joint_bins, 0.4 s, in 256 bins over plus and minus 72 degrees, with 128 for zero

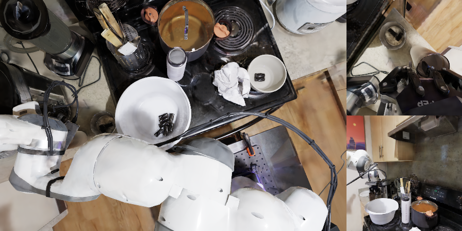R joints 31 47 23 -78 -19 121 16, 490 546 126, -2 1 -100, -65 76 2, 31. Camera 351 167 916, 6 -3 -100, -37 -93 0

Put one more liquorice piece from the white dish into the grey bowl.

117 110 135 112 134 128 114 89
